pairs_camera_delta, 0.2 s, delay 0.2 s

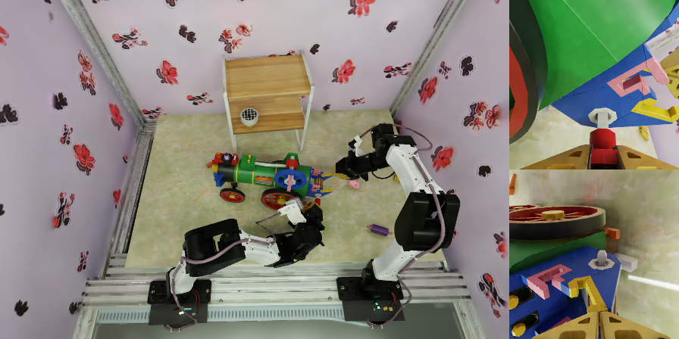R 276 12 923, -66 27 70, 73 46 51, 0. L 194 120 906, 39 -67 63, 62 -32 -72, 13. Camera 961, -2 -53 -85

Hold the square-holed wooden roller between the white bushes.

L: position x=-2 y=-2 z=+1 rotation rx=+0.0 ry=+0.1 rz=-0.3 grip=-2
